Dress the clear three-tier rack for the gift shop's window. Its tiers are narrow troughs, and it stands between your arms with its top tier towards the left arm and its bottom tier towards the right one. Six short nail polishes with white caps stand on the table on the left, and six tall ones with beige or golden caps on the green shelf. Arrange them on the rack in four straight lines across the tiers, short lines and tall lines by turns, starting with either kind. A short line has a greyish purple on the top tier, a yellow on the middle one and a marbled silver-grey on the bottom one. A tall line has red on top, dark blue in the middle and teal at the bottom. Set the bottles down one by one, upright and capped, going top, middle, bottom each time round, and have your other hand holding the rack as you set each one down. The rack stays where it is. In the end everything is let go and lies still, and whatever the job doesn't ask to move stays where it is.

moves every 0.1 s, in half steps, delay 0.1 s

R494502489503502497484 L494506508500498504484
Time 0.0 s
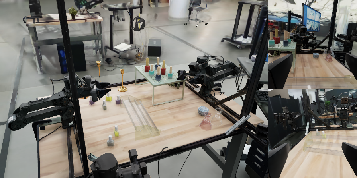C529 R568646548427499432433514573081 L464639520597486519518491402081

R488504476507504494484 L488510519499498508484
R476506453513510490476 L477516534498496521476
R467512439518516483484 L469522548495492533484
R458518418525520476476 L459530557492488546486
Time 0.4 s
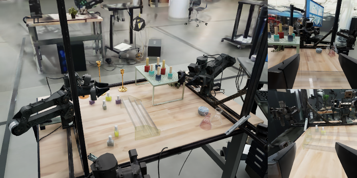C529 R565647542424508435436513576056 L461642525598497522521491403056

R449530408532524470483 L454534559490488556494
R448540401532524465489 L450538557487486564500
R447544403530524465500 L447538556485486567500
R447550403526522463500 L446538553481486568500
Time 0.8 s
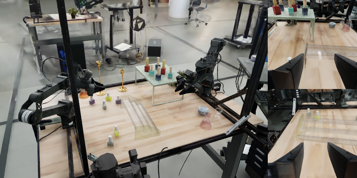C529 R556655524420538453451506587035 L453650537589537528533494406046

R446552400526520463500 L445538551478486569500
R445552397520516467500 L442538552475486565500
R444550395517516470500 L439538555475486565500
R452544407512512477500 L439538555475488561500
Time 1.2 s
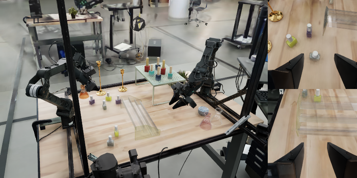C529 R545665504428563472465500594035 L442658547558577526544497410046

R458536418507508483500 L438538557474490558500
R471526440504504491500 L443536554477490545500
R480516459500502494500 L449532550482494534500
R492510484 L462522539490496520500
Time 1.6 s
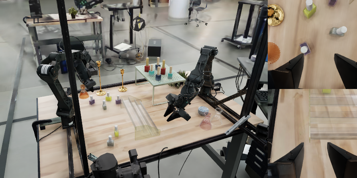C529 R537672490433572480470499595035 L430666558525596513551498414046

R499504493 L474514526495498513500
R501500498 L488506514
L495502507
hold
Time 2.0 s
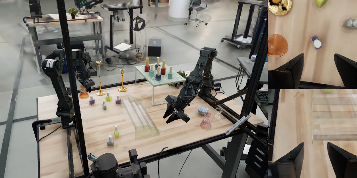C529 R537673489434573480470499595035 L426669562517598509552499415046

hold
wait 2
R489510495502500501489 L503510503
R477516488500500500489 L505522504
R462528482500500500493 L510542506500504500500
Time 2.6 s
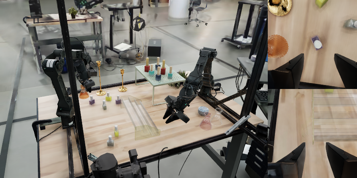C529 R535674488434572480470499595028 L426671563517598509552499414046

R452532480 L516556509500506500500
R455534479 L513556510500504500489
R459536483 L510548506500502500489
R468530489 L507534505501500498494
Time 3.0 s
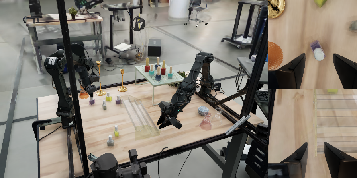C529 R527681484434573480471499596024 L428681564517598509549499413039

R477522493 L503526503
R491510496499498502476 L501514503500498500464
R499500497499498502476 L500504500502500501464
R502502501500500500488 L500498500500500500477
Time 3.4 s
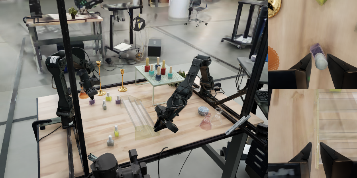C529 R523685483434572480470500595008 L429685564518598509549499413019

L500500500500500500485
L501500503500500500485
L502500501500500500485
hold
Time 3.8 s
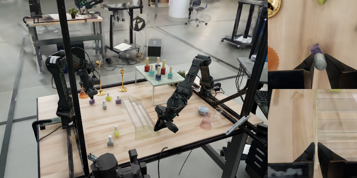C529 R523685483434572480470499595004 L429685564518598509549499413015

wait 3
L500486500
L499472502
L507450494500496500490
L516438487500492500490
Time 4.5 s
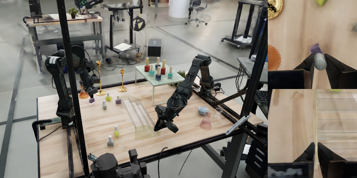C529 R523685483434572480470499595004 L429681564518598509549499413015

L537434472500484500490
L554438457500480500490
L576444441501472498490
L589448431501464498490
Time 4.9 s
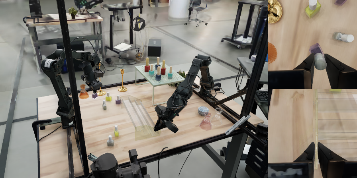C529 R523685483434572480470499595004 L438669558516598511559499419015

L595454427501458498490
L595460427500458500490
L596464425500456500490
L596468425498454499490
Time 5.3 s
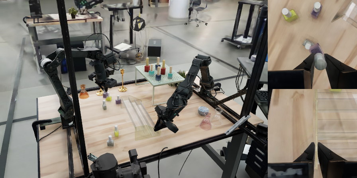C529 R523685483434572480470499595004 L457660543512598515579500438015

L597474423499456497490
L597480423499458497490
L598494419500462500490
L598504419500464500490
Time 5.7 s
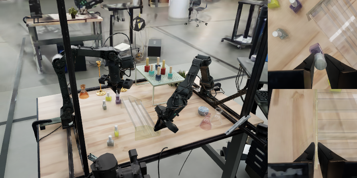C529 R523685483434572480470499595004 L476656528507598518593500464015

L586510427500474500490
L573512437499480497490
L552512457500488500490
L536508471500494500490
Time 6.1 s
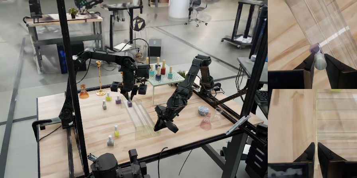C529 R523685483434572480470499595004 L492658514503598520598501481015

L516504487
L506500496
hold
hold
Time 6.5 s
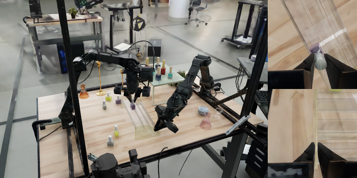C529 R523685483434572480470499595004 L495659512502598520598501483015

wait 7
L501510498
L503524499
L503536499498498499490
L501546498
L500542500
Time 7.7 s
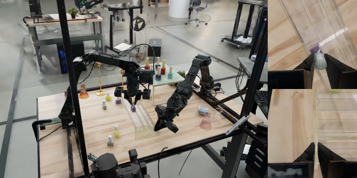C529 R523685483434572480470499595004 L495664511503598519599501483015

L500534500
L500524500
L498518499
L500510500
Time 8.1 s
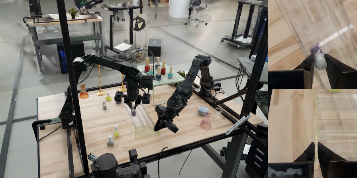C529 R523685483434572480470499595004 L495670511503598519599500484015

L500504500
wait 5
L498502499500500500517
L498502499500500500517
L500500500500500500515
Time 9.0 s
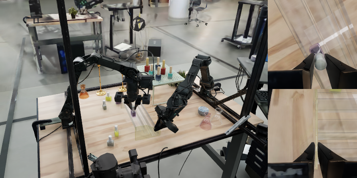C529 R523685483434572480470499595004 L495671511503598519599500484022

hold
L499484497
L499474497
L498464495501502498500
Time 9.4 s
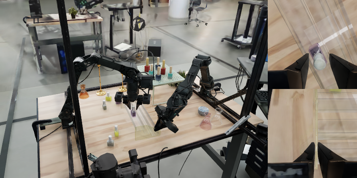C529 R523685483434572480470499595004 L496670511503598519599500484031

L495460491500506500500
L484464476500520500515
L471468464500532500514
L461488454497548501509
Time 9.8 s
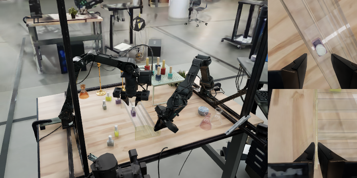C529 R523685483434572480470499595004 L493663508504598519597500475040

L456502449497560503500
L451518450498570504500
L453526451497574503500
L456536454497572503500
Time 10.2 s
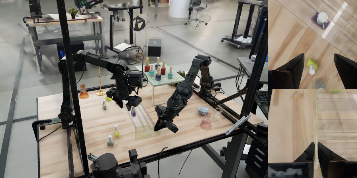C529 R523685483434572480470499595004 L485663498510599513578501438045

L457538452498572504500
L459536457499558502500
L462532461499546502500
L471524471499528502500
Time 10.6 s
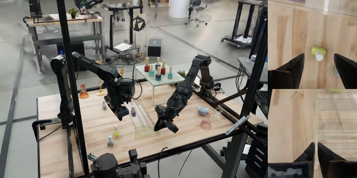C529 R523685483434572480470499595004 L476670489512599506543500410045

L479516476500516500500
L489506489500508500500
L497502497
hold
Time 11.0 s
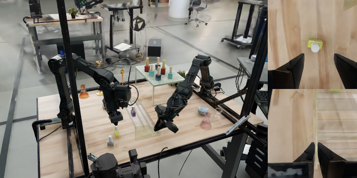C529 R523685483434572480470499595004 L473673485512599504533500406045

hold
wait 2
L501514503
L501530507
L505548509500502500486
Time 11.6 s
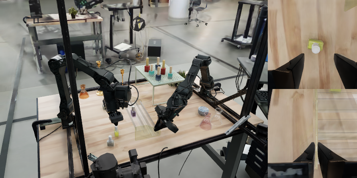C529 R523685483434572480470499595004 L473675486512599504533500406045

L508556508500504500486
L505548504502502501491
L501532503
L500514500500500500468
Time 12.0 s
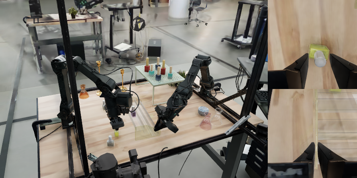C529 R523685483434572480470499595004 L474684487512599504531500405032

L500506500500500500468
L500500500500500500481
L500500500500500500485
L500500500500500500485
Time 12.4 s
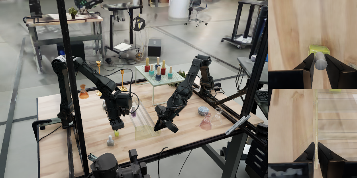C529 R523685483434572480470499595004 L474686487512599504531500405015

L500500500500500500485
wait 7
L500488500
L500474500
L514454503
L522444509
L543424518500496500490
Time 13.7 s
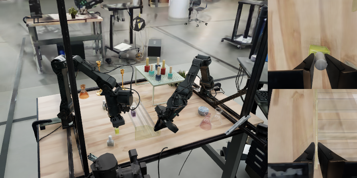C529 R523685483434572480470499595004 L475680488512599505532501405015

L557408524500492500490
L570412529498492499490
L575426533498492499490
L579452539500492500490
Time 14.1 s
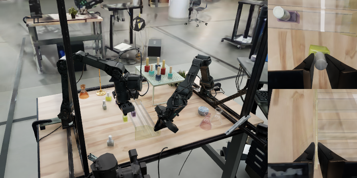C529 R523685483434572480470499595004 L488663492512599505536500407015

L584468543501492498490
L575490548500494500490
L565502553500494500490
L538508559
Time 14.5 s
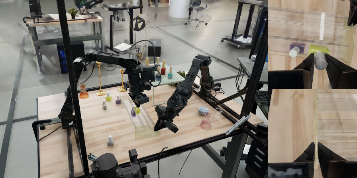C529 R523685483434572480470499595004 L503659501511599505541500409015

L518508561
L500508552500498500490
L496506542
L496502520
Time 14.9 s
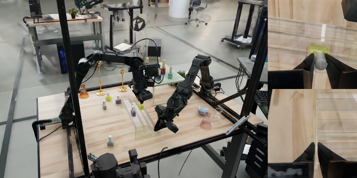C529 R523685483434572480470499595004 L506661513511599505543500410015

L498498506
hold
hold
hold
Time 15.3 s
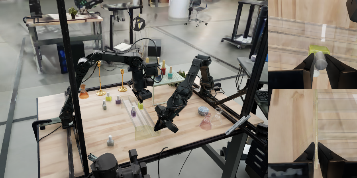C529 R523685483434572480470499595004 L506661514511599505543500410015

hold
L500512500
L501524498
L501538498
L501544498
L503546499
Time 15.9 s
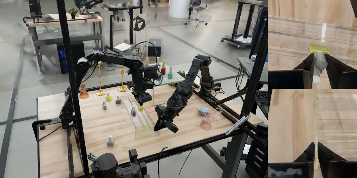C529 R523685483434572480470499595004 L506666514511599505543500410015

L501548498
L500544500
L500538500
L500526500
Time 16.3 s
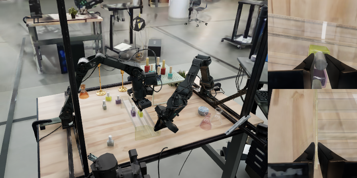C529 R523685483434572480470499595004 L506675514511599505543500410015

L500520500
L500510500
hold
hold
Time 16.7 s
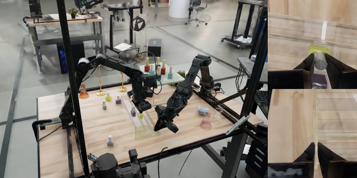C529 R523685483434572480470499595004 L506677514512599505543500410015

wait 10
L498502499502500501517
L498500499502500501517
L501502498500500500514
L500496500
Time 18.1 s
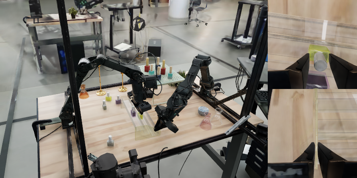C529 R523685483434572480470499595004 L506678514511599506542500409030

L498484499
L498472499
L496450500500500500515
L490434503501502498515
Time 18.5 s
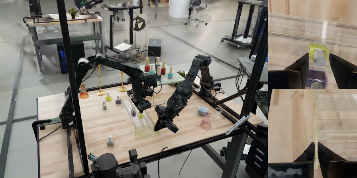C529 R523685483434572480470499595004 L506674514511599506543500410034

L476436512501502498509
L461446521501502498500
L440464536502504496500
L423476546503506497500
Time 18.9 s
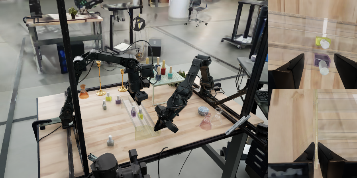C529 R523685483434572480470499595004 L500663517513599506542500409045

L404498560504508495500
L395512567503510493500
L391532570503510493500
L394540564504510491500
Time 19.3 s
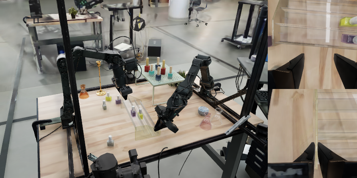C529 R523685483434572480470499595004 L481662529517598507537500407045

L392544564503508493500
L392542564503508493500
L403534557502506494500
L415528549502506496500
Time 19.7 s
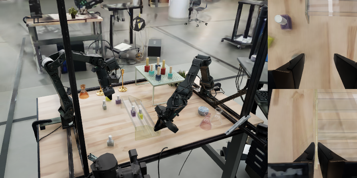C529 R523685483434572480470499595004 L459670542523597507531499405045

L442518535
L460512523
L483504510
L494502504
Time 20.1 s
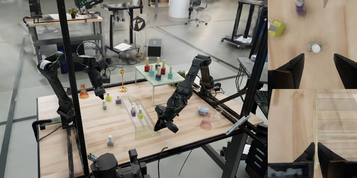C529 R523685483434572480470499595004 L448674548525597506529499404045

hold
hold
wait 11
L504512502503502499500
L509526504503504499500
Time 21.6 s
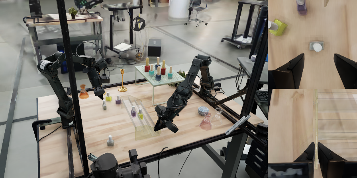C529 R523685483434572480470499595004 L448674549525597507529499404045

L514544503500506500486
L516554504500506500486
L511546505500502500491
L507532503
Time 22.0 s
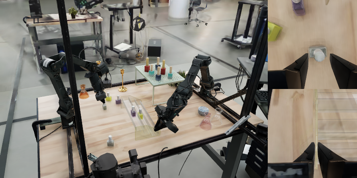C529 R523685483434572480470499595004 L450682549526596506526500403032

L504514502500500500468
L501504498498500499468
L501500498500500500481
L500500500500500500486
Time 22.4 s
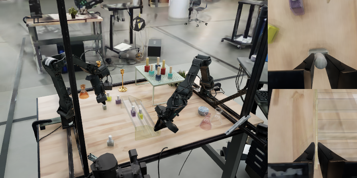C529 R523685483434572480470499595004 L451685549526596506526499403015

L500500500500500500486
L500500500500500500486
hold
hold
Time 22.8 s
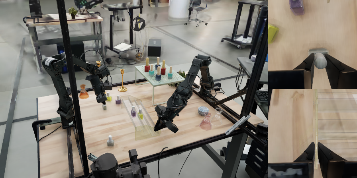C529 R523685483434572480470499595004 L451685549526596506526499403015

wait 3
L500486500
L500476500
L513462495
L527454487
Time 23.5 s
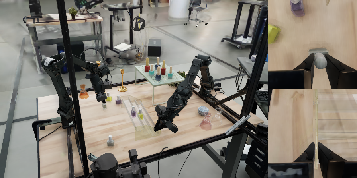C529 R523685483434572480470499595004 L451682549526596506525499403015

L551436476
L569422468
L590420459
L600424457500502500490
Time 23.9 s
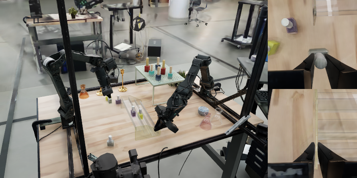C529 R523685483434572480470499595004 L463669544526596506525500403015

L612442455
L619456458501502498490
L625482459
L627496459
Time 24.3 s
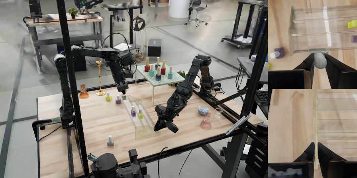C529 R523685483434572480470499595004 L486659535526596506524500403015

L620514454500500500490
L614520450
L586528444498502499490
L564526440
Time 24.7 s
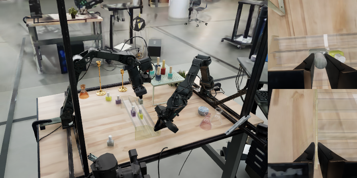C529 R523685483434572480470499595004 L509662526526596506523500403015

L536522450
L519516460
L506508481
L503504493
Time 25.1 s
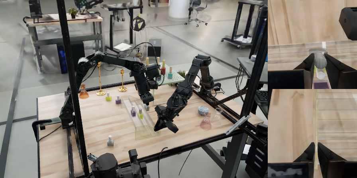C529 R523685483434572480470499595004 L516667517526596505522499403015

hold
hold
hold
hold
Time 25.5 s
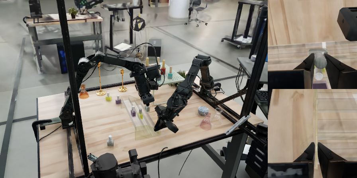C529 R523685483434572480470499595004 L516667516526596506523500403015

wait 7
L499512502
L499524502
L500540500
L500546500
L500550500
